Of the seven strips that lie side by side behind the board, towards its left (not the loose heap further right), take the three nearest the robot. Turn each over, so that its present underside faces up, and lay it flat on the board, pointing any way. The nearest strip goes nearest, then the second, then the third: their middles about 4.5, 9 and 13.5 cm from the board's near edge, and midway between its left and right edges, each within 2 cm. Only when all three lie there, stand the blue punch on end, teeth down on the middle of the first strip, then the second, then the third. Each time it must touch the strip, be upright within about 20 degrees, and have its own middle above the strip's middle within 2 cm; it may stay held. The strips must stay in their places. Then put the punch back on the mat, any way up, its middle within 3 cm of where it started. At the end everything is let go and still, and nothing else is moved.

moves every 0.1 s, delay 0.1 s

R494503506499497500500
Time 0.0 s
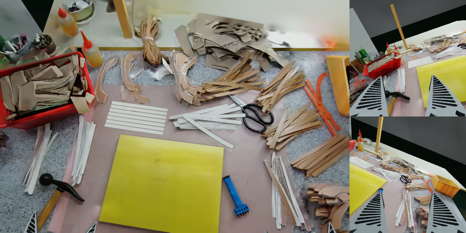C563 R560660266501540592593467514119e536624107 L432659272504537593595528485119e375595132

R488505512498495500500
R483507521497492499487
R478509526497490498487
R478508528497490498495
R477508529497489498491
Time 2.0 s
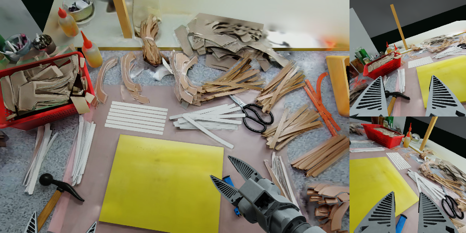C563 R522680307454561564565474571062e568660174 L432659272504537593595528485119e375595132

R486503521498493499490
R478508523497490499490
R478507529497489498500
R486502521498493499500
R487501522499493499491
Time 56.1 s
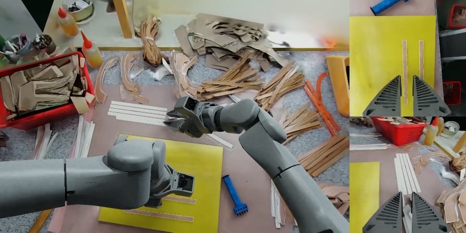C563 R484700353439572533536488593023e553625241 L479696289499600498486498401031e425561255

R499496501
R500497501
hold
hold
R500500499498501501500
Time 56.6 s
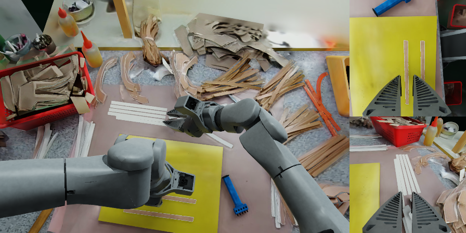C563 R484699353439572533536488592023e553625242 L479695290499600499486498401031e425560255

R500500497496502502500
R501501497495503502500
R500500497495503502500
R500502496495503502500
R500504497495503502500
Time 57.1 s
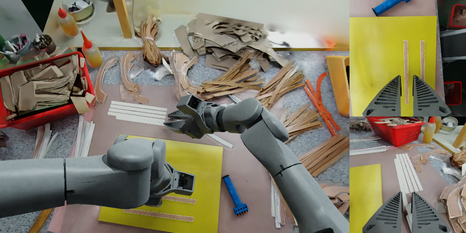C563 R485700352438572530540496591023e552624242 L480695290499600498486498401031e425560255

R500503498497502501500
R499501500
R499503501
R500505501
R498503501
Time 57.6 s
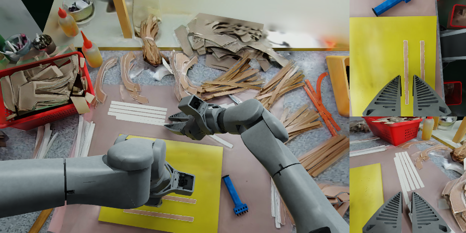C563 R485703351437572529543501590023e550624242 L480695290499600498486498401031e425560255

R498502501
R499502500
R499503500
R500503500
hold
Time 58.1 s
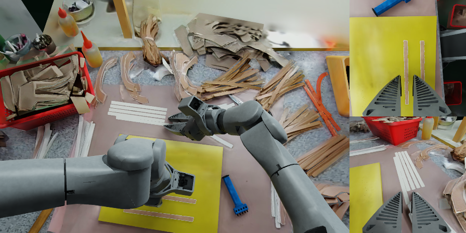C563 R485704351437572529543501590023e548624242 L480695290499600498486498401031e425560255

hold
hold
hold
R499501500
hold
hold
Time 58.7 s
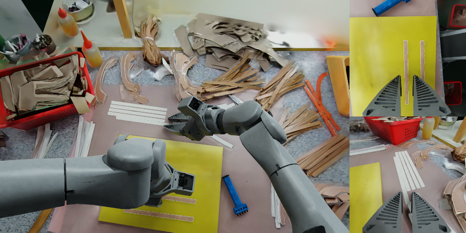C563 R484704351437572529543500590023e548623243 L480695290499600498486498401031e425560255

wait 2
R500501500500499500495
R500501500500499500495
R500501499500500500495e502502499
R500501498500500500495e505504498
R502502499500501500495
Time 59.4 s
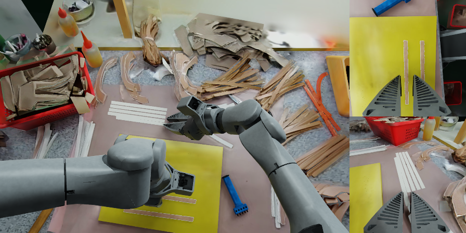C563 R484704351437572529541500591016e547623243 L480695290499600498486498401031e425560255

R501501500500501501495
R501500500500500500495e499499501
R501500500500500500495
R499500500500500500495
R499500500500500500495
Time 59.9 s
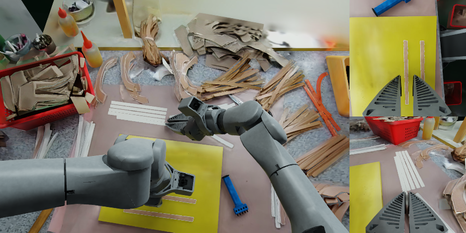C563 R485704351437572529542500591007e547623242 L480695290499600498486498401031e425560255

R499500500500500500495
R499500500500500500508
hold
hold
hold
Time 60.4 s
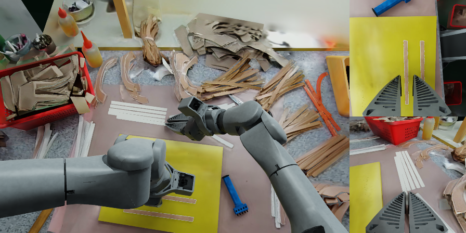C563 R485704351437572529542500591007e548624242 L480695290499600498486498401031e424560255

R499496499499500501500 L500499501499499498500
R499492499499501502500 L501497502498498495500
R500483497497502505500 L501492503496495491500
R502478496496502507500e517504499 L502489503495492487500
R507480490495503509500 L502487505495491485500
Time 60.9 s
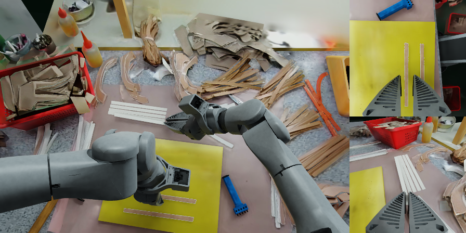C563 R484699350434569528543504590007e551625241 L481693290508600495489496401031e419560254

R509482484494504510500 L502488504494491484500
R513489479493504510500 L502488504493491483500
R513490478493504511500 L501489504493490483500
R513491477493504511500 L501489504493490483500
R513492477493503511500 L501489504493491483500
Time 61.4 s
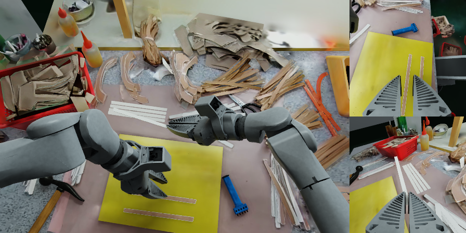C563 R487689341422557526546524585007e565632234 L484686292540591487503484401031e402565248

R513492477493503511500 L501489504494491483500
R513490477493504510500 L501489504494490484500e476521486
R513490476493504510500 L500489503493490484500
R513492477493504510500 L499492501492491484500
R513493477493504511500 L500491503493491484500
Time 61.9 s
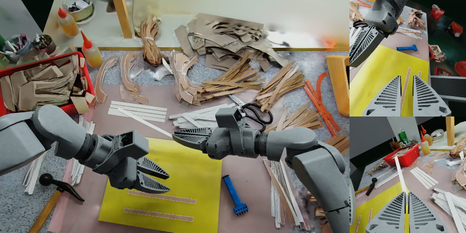C563 R492683331414544526545541579007e574639225 L487680293564575485511472405031e392573242

R512492477493503511500 L500490504494491484500
R512492476493503510500 L499490503494491484500
R512490477493504510500 L499490504494491484500
R512491476493504510500e505514473 L500490504493491484500
R512492476493503511500e503514473 L500490503493491484500
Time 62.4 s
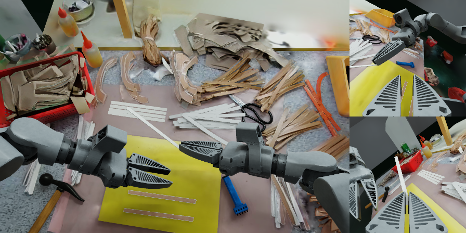C563 R498675319408527529539560570007e580645212 L490671296586549490515455412031e387582238

R508493474492503511500 L499491503494491484500
R509491475493504511500 L499491503494491484500
R510491476493504511500 L499491503493492484500
R511493475493503510500 L500491503493492484500e496525491
R511492476493503510500 L500491503494491484500e496526490
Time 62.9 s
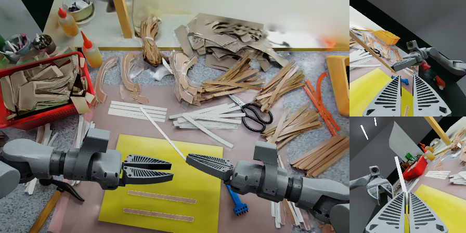C563 R502670309406512532530574561007e581651200 L492664298597524498513443419031e385590235

R511491476493503511500 L499497498493491484500
R510491476493504511500 L499494501493492484500
R509492478493503510500 L500492502494493486500
R505497484496502506500 L501497500496495491500
R505496488497502504500 L501496499497496492500
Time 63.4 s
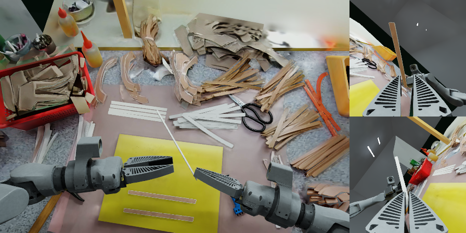C563 R506665299407498536518584551007e581654187 L493658300599499511507431428031e384600232

R505493490497502505500 L501493501497495491500
R505495489497501505500 L501494500497495491500
R504496492498501503500 L500497499497497493500
R503495494499501503500 L500497499498498494500
R503496495499501503500 L500497501498497495500e500511494
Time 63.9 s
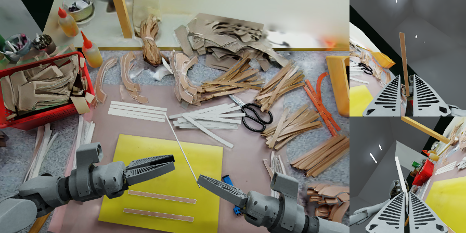C563 R508662294408492539512588546007e581655181 L494654301597485519502426432031e384605230

R503496495 L500498501498497495500e499511493
R503495496499501502500 L500503497497498496500
R503496496 L500501498498498496500
R503497496499501502500 L500497500499498496500
R503497496 L500497499498498496500
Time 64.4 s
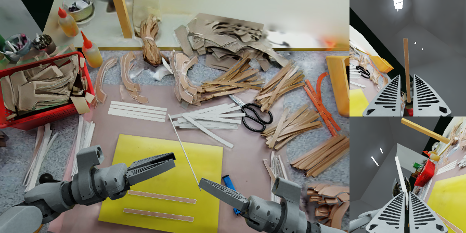C563 R509661292409489541509589544007e581655178 L494653302595479524500424435031e384608228

R502498498 L500498499
R501498500
R501498500 L498501501
R501498500 L498500501
R502498500 L498500501
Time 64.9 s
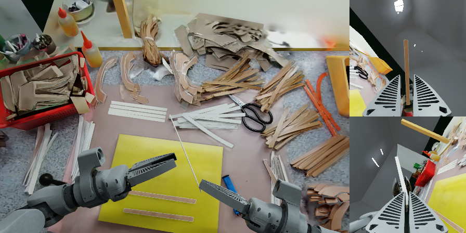C563 R509661291409489541509589544007e580655177 L495652301594477525498423436031e384609228

L498501500
hold
hold
L505497502
L510495504499501500500
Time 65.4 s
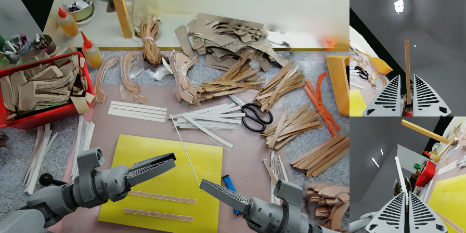C563 R510660291409489541509589544007e580655177 L495652302594477525499423436031e384609228

L513494504
L513495503
L511496502
L509496501
L507497501
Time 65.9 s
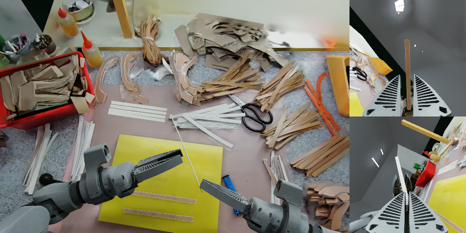C563 R510660291409489541509589544007e580655177 L499651303594478525499423436031e386609229

L507498501
L507498501
L506498501
L507497501e501504499
L506497501e501504498
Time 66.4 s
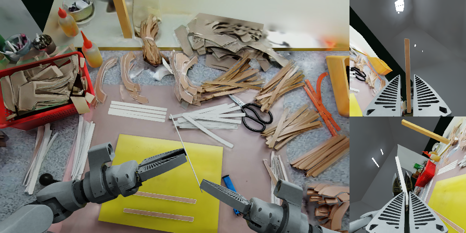C563 R510660291409489541509589544007e580655177 L501649305594477525498423436031e386610230

L505505495499501500495
L503505495499501500495
L502503497499501500495
L502501498500501500495
L502501497500501500495
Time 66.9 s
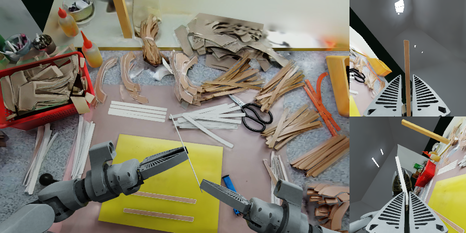C563 R510660291409489541509589544007e580655177 L502649305594477526498423436024e386611229

L502501498500501500495
L501501498500501500495
L501500499500500500495
L500500499500500500495
L500501500500500501495
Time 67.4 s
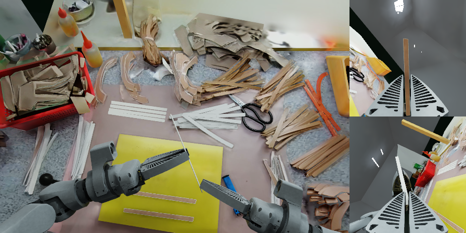C563 R510660291409489541509589544007e580655177 L503649304594476525497423437014e387611230

L499501501500500501495
L499500501500500500495
L500499501500500500495
L500499501500500500495
L500499501500500500495
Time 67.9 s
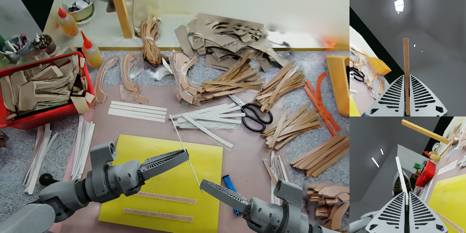C563 R510660291409489541509589544007e580655177 L503650304594477524498423437010e387611230

L500500501500500500508
hold
hold
hold
R499500500499500501517
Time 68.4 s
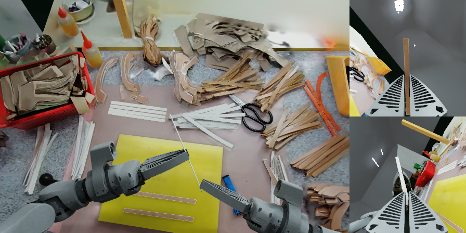C563 R510660291409489541509589544007e580655177 L503650304594477524498423437010e387611230

R499500500499500501517
R500499500500500501510
hold
hold
hold
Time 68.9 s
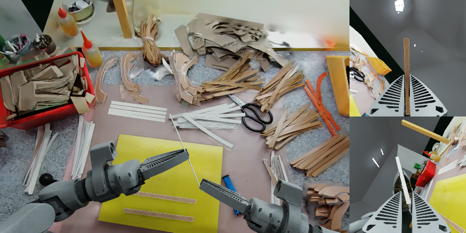C563 R510660291409489541509589544023e581655177 L503650304594477525498423437010e387610230

hold
R505499502 L499502499501501502500
R510497504 L499504499502502505500
R519498507499499496500 L497509498504505510500
R527498509499499493500 L495513498505507514500
R523503509498498488500 L494513500506508516500
R515508506497497485500 L494513500506508516500
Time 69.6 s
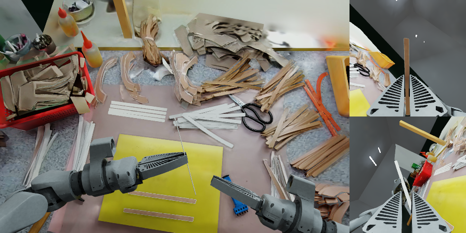C563 R518662294408498540516590541023e586652181 L501655303599493514505428431010e386605232

R509508503497497484500 L493513501506508516500
R507508503497497484500 L493513500506509517500
R505508502497497484500 L494512500506509516500
R506507503498497484500e520481516 L495511500506509516500e503486507
R505508502498496484500e522478517 L495512499506509516500
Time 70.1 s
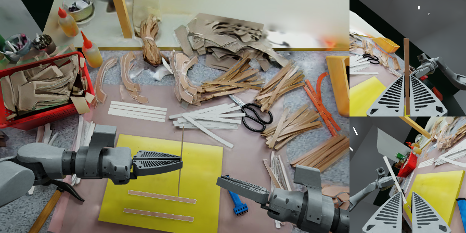C563 R521667295410526534538585536023e593646188 L498663303598521499513440421010e388596237

R508511503497497482500 L496514497506509516500
R507509503497497483505 L496513498506509516500
R505509501497496484505e512480523 L496511499506509516500
R505508502497496484500e514477523 L496512498506509516500
R510508507498497483500 L496511498506509516500
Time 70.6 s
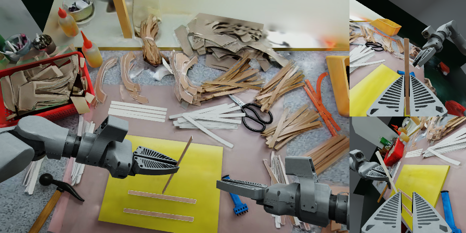C563 R523674294418551527557575532027e599639197 L494671302588546490515452413010e390589241

R509507506498497483500 L496511499507509516500
R507507505498497484500e507477526 L496512499507509516500
R507506506498497484500e509473525 L496512499506509517500
R512504511499498483500 L496512499506509517500
R511502512500497484500 L497511500507509516500
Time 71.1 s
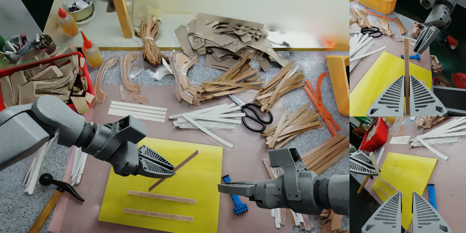C563 R526683295437576517577556531027e602628211 L490680301566573484512468406010e397580246

R508503509499497484500 L496512500507509516500
R505504508498497484500e498473529 L496513499507509516500
R505502511499497484500e496471530 L496512499507509517500
R509497517500498485500 L496512499507509517500
R506499513499498485500 L496512500507509516500e523492511
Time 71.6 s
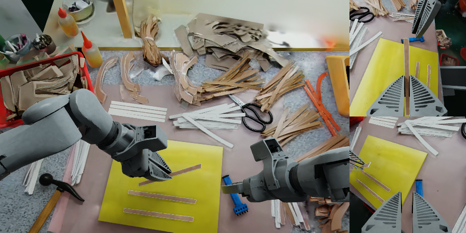C563 R530689295461592507588535532027e599618224 L486687300540591486503483402010e406573251

R503503509499497485505 L496512500506509516500
R502503510499497485505e483474529 L495514498506509517500
R502504509498497485500e482470529 L496513498506510517500
R503497515500497486500 L497513499507509516500
R500496512500498490500 L499512499505507512500
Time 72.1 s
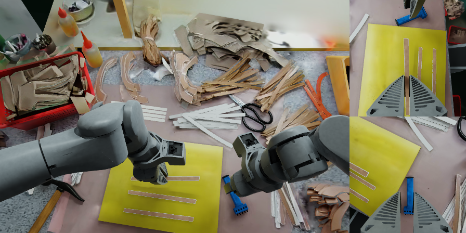C563 R533695295485599499593514535031e592609236 L483694301513599492492493401010e418570256

R498496509500498493500 L499511500504505509500
R499497507501499495500 L498509501503504507500
R499498505501499496500 L498507501502503505500
R500499503e496484507 L499506502501501503500
R499498503500500499500e498483506 L499505502
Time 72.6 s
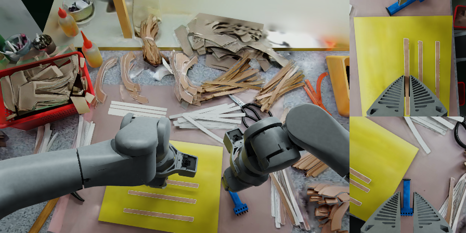C563 R533696297497600498593504537031e586602243 L482698300500600497485497401010e427570258

R500495506 L499506500
R500497505501500499500 L498508499
R501500501500499498500e496486505 L498508500
Re497482505 L498506500
R498493507 L499504500
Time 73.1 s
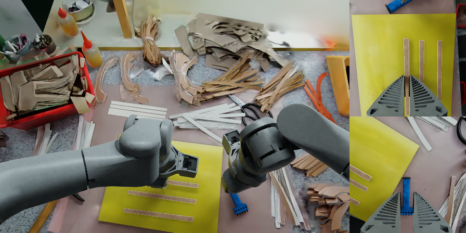C563 R533697297499600497593503538031e586596244 L482700301499600497485497401010e428571258

R499495506 L499503500
R500499502 L499502501
L499502501
L499502500
hold
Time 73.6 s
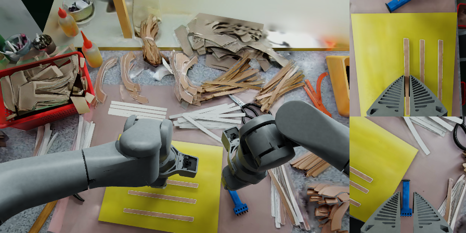C563 R533696298499600498593502538031e586594245 L482701301499600497486497401010e429571258

hold
hold
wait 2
R500506500 L499502500501500500505
R500512499 L499503500
R500511497 L498502499
